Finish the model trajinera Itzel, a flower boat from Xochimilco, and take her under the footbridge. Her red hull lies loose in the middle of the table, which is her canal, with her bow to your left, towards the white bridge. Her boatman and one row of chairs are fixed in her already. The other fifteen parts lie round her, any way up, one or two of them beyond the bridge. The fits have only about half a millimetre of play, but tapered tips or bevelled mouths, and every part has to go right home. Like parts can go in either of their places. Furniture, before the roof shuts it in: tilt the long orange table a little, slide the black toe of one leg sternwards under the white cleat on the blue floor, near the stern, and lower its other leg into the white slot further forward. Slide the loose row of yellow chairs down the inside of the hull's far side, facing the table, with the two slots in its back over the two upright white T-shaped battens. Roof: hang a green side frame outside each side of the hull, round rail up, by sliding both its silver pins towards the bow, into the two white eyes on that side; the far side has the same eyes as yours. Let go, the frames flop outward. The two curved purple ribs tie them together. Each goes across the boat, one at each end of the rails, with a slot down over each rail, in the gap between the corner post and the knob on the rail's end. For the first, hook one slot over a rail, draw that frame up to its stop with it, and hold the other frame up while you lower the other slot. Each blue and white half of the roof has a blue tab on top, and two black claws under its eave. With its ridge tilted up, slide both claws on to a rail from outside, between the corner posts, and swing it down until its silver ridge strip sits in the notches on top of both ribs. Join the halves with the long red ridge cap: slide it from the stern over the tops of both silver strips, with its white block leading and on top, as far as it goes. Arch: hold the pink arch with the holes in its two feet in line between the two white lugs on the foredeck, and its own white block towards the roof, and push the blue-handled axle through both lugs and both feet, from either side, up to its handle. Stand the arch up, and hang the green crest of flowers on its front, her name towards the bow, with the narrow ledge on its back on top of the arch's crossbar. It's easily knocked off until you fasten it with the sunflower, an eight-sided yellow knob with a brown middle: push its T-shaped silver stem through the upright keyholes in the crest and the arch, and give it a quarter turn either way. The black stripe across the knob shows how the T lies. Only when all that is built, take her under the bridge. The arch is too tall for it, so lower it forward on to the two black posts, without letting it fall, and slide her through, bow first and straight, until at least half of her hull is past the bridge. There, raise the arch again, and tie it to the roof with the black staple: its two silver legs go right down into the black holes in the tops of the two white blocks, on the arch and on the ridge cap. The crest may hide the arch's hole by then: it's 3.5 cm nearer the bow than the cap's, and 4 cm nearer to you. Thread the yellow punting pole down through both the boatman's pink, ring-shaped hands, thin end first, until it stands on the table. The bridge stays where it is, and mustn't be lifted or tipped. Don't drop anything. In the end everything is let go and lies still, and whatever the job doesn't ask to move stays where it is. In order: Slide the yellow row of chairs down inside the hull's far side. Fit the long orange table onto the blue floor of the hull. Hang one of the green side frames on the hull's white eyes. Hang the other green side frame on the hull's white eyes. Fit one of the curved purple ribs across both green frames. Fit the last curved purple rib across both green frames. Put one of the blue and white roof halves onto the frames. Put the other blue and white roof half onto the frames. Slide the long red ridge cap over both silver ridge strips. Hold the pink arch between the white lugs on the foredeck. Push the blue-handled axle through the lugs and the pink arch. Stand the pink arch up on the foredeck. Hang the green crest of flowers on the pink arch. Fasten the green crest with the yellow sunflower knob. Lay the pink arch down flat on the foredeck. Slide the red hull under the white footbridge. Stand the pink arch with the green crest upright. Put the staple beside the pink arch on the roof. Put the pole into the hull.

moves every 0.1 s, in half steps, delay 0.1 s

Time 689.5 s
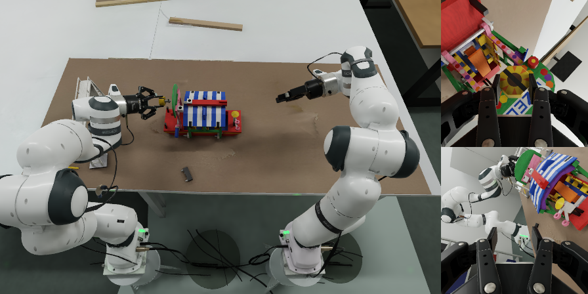C563 R561713411404518478507590543052e600653323 L443735423574547548499429571038e401647289

L498514506502498507490
L498512506502498507490
L498512506502498507490
L499510504
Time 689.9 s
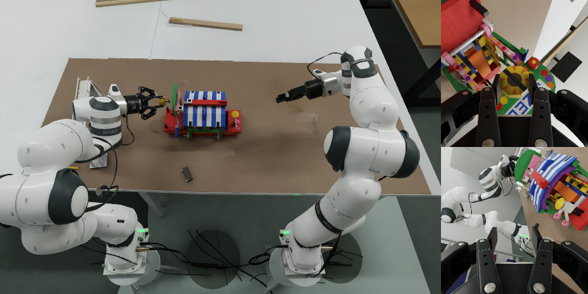C563 R561713411404518478507590543052e600653323 L443735423573548549500429571038e401647289

L499508504
L497504503
L497502503
hold
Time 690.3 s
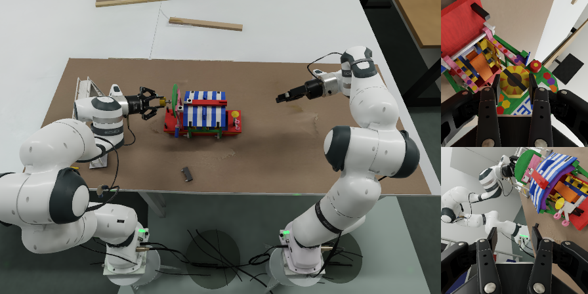C563 R561713411404518478507590543052e600653323 L443736424572549549501429570038e402647290

hold
hold
hold
hold
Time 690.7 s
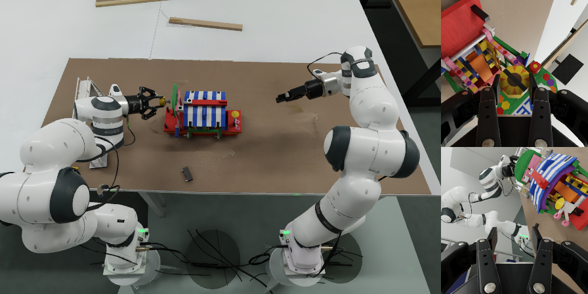C563 R561713411404518478507590543052e600653323 L443736424572549549501429570038e402647290

hold
L504498498
L510498498500500497490
L513498498
L515500498
L515500498
L515500498499500499490
